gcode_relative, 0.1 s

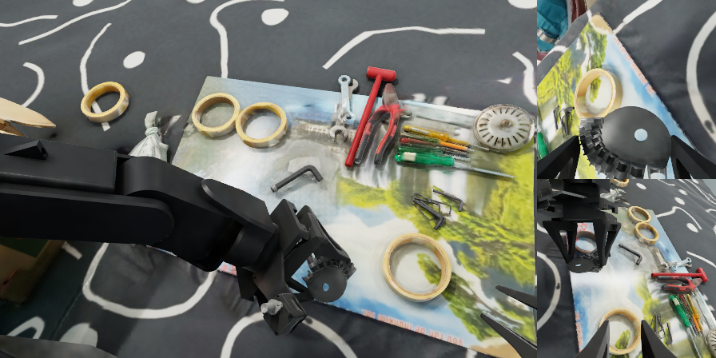R 358 -197 234, 39 79 -47, 90 -24 35, 22. L 367 -44 117, 7 -71 -71, -73 45 -52, 65. Camera 271 -80 554, 40 29 -87, 34 -93 -15

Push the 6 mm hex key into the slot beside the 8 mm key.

T1 G91 G1 X0.0 Y0.0 Z0.0 A0.0 B0.0 C0.0 S23.5
T2 G91 G1 X2.1 Y-1.4 Z-2.5 A1.5 B1.6 C3.3 S24.9
